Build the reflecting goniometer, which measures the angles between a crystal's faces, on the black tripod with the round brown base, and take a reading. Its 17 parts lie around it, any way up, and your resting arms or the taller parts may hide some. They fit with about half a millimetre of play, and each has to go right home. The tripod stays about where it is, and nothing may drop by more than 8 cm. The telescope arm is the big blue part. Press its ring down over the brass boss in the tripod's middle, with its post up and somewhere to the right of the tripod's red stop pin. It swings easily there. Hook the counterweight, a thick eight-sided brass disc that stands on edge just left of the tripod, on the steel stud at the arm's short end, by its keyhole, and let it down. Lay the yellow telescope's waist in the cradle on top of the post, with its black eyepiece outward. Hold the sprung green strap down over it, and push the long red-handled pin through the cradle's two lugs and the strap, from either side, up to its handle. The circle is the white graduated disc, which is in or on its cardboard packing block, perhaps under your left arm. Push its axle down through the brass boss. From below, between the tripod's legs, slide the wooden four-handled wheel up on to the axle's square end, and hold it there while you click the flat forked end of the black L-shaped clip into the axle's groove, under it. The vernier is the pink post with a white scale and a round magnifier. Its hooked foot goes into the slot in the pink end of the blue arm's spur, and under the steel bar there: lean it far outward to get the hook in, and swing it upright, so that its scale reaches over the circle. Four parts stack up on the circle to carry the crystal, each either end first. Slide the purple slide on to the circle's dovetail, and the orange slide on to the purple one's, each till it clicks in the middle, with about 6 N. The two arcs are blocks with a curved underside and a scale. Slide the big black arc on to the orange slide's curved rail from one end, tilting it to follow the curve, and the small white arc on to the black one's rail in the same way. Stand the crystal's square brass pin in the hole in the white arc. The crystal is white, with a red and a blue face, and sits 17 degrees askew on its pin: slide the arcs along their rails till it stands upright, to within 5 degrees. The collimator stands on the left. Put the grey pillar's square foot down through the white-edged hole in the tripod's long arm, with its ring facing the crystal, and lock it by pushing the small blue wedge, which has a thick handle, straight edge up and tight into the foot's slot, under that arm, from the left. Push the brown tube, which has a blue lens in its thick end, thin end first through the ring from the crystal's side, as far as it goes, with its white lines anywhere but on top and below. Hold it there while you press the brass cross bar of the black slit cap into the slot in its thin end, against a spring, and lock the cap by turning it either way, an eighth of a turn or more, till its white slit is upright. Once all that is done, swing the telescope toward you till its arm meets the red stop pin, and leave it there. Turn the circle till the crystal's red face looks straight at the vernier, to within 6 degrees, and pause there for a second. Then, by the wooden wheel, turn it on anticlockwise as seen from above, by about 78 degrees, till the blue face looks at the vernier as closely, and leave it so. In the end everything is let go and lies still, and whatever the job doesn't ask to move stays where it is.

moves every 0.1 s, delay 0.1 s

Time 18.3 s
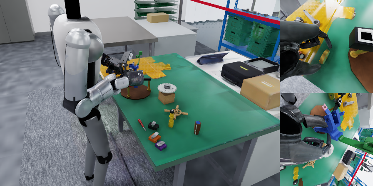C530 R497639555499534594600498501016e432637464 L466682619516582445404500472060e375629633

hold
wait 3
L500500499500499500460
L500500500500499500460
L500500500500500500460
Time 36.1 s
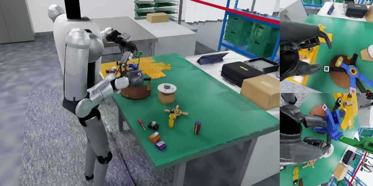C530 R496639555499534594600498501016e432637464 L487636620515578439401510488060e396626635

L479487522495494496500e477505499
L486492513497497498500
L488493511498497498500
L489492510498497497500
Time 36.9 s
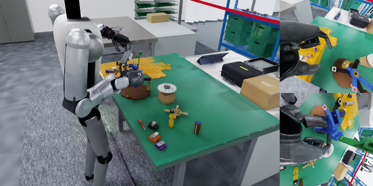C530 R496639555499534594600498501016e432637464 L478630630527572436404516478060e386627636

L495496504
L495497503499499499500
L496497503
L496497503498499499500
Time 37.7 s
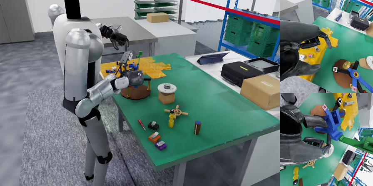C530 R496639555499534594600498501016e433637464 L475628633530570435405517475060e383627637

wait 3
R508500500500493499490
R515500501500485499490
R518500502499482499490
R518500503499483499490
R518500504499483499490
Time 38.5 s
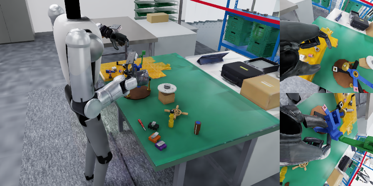C530 R502639555481533592598498521016e445637462 L475628633530570435405517475060e383627637

R518500505499482499490
R518500507500482499490
R518500508500482499490
R516500509499484499490
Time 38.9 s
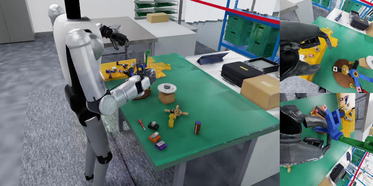C530 R509639557459533585589498545016e461635462 L475628633530570435405517475060e383627637

R513500508499487499490
R510500507499490499490
R506500504500494499490
R505500503500495500490
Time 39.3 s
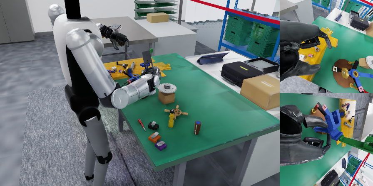C530 R513639560445533576580497559016e474630467 L475628633530570435405517475060e383627637

R505501504500495500490
R505500504499494500490
R504500504499495499490
R504500504500495499490
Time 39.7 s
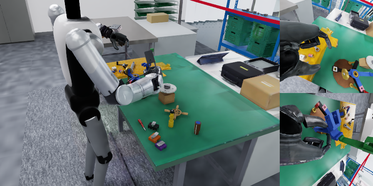C530 R515639562439534571575497566016e479628470 L475628633530570435405517475060e383627637

R504501504500495500490
R503500503499496500490
R502500502
hold
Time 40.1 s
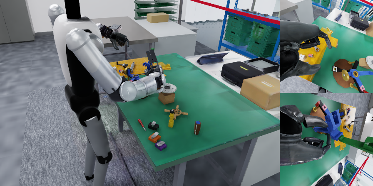C530 R516639563435534568572498570016e482626472 L475628633530570435405517475060e383627637

hold
hold
hold
R500501500500500500516
R500501500500500500516
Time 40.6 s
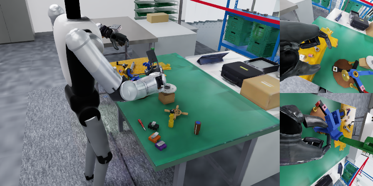C530 R516639563435534568572498570016e483625472 L475628633530570435405517475061e383627637

R500500500500500500513
hold
hold
hold
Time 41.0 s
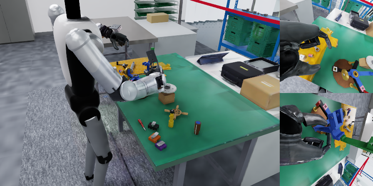C530 R516639563435534568572498570023e483625472 L475628633530570435405517475061e383627637

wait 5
R507497493500500500515
R513493486500500500515
R519493482498505500509
R517495483496508500500
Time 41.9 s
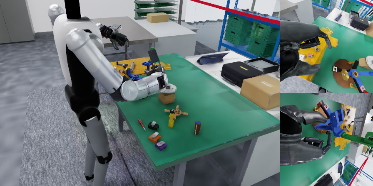C530 R519637560435534568572498569035e484625470 L475628633530570435405517475061e383627637

R510498488497506500500
R502502497495509501500
R497506503492513502500
R491507506493513503500
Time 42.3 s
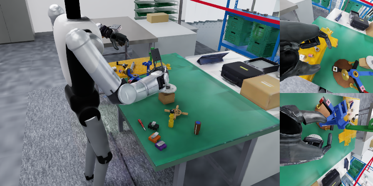C530 R523637556445539574581503559035e481626466 L475628633530570435405517475061e383627637

R492507506494512502500
R493505505495509501500
R495503502498505501500
R497502502498504501500
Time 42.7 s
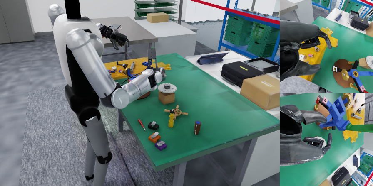C530 R521639558455544578588509546035e474631466 L475628633530570435405517475061e383627637

R498504503497505501500
R496503504497506501500
R496504503497506501500
R495503504497506501500
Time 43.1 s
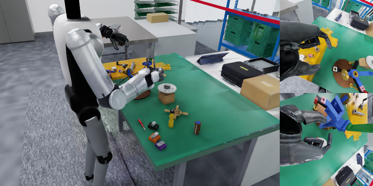C530 R520640559461546579592512538035e471632467 L475628633530570435405517475061e383627637

R496502503498504501500
R497501502
hold
hold
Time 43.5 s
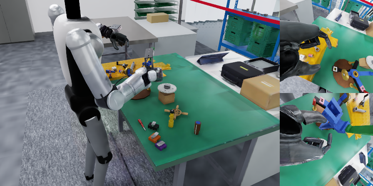C530 R519641560464548580593514534035e468633468 L475628633530570435405517475061e383627637

hold
R502501502
R504501503
R503500503
R502500503
R506500506
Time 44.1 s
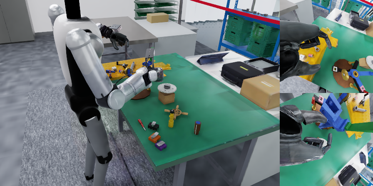C530 R520641561464548580593514534036e469632469 L475628633530570435405517475061e383627637

R512499510
R514498513
R513498513
R511499514
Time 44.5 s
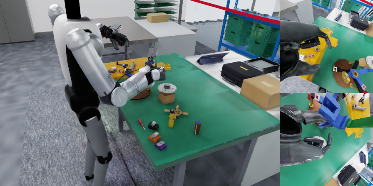C530 R524641565464548580593514534036e473631473 L475628633530570435405517475061e383627637

R510499515
R509499516
R509498516
R508498516
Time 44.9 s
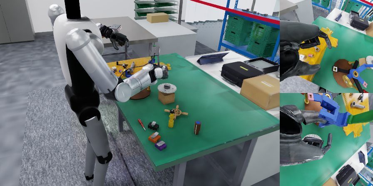C530 R528641570464548580593514534036e476628479 L475628633530570435405517475061e383627637

R508498517
R506499518
R505498518
R504498518
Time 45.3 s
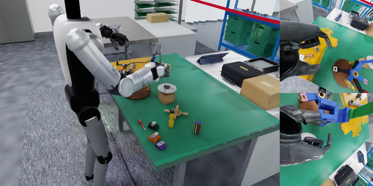C530 R531641577464548580593514534036e479625485 L475628633530570435405517475061e383627637

R503498518
R502499519
R501499518
R500498512
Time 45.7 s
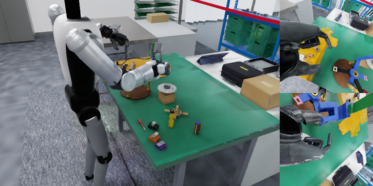C530 R532641584464548580593514534036e481622492 L475628633530570435405517475061e383627637

R499498509
R499500509
R499499509
R499499507
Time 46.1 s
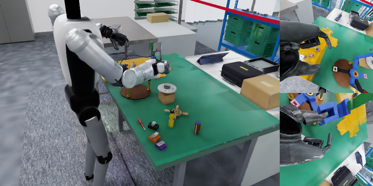C530 R532641588464548580593514534036e482620495 L475628633530570435405517475061e383627637

R500499505
R499500505
R499499506e505495501
R499499506e506495501
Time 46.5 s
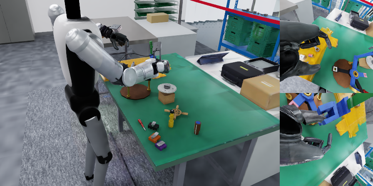C530 R532641590464547580593514534036e482619497 L475628633530570435405517475061e383627637

R500500503
hold
hold
hold
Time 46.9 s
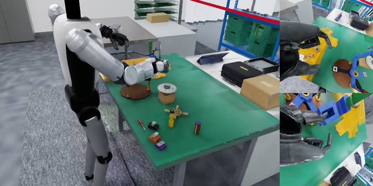C530 R532641591464548580593514534036e483618497 L475628633530570435405517475061e383627637

hold
R502498497
R503496494
R504496492
R504498493
R503498494
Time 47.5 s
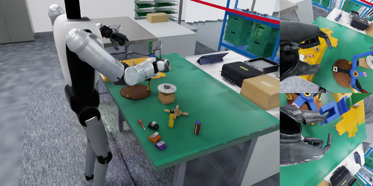C530 R532639590464548580593514534036e484618496 L475628633530570435405517475061e383627637

R503498494
R503498494
R503498494
R502499496
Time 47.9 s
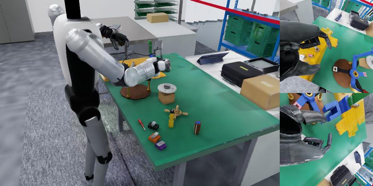C530 R533638588464548580593514534036e484619494 L475628633530570435405517475061e383627637

R501500497
hold
hold
hold
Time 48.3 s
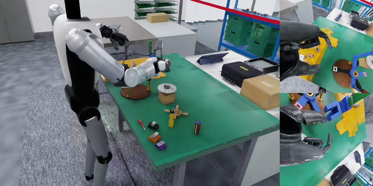C530 R534638587464548580593514534036e484619493 L475628633530570435405517475061e383627637

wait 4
R505497489498497495522
R509493478497494491522
R510496477495492487513
R506501484494491485500
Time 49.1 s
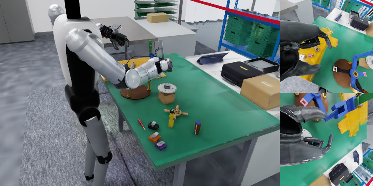C530 R535637582463553576592508539054e487619489 L475628633530570435405517475061e383627637

R504504489494490485500
R503505490494490485500
R503506490494490485500
R503506491494490485500
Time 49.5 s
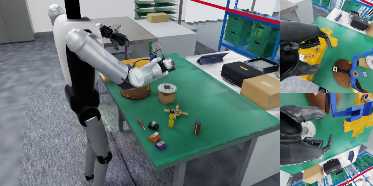C530 R536639577466567566585492552055e491616484 L475628633530570435405517475061e383627637

R503506491494490485500
R503506491494490485500
R503507491493491485500
R503506491494491485500
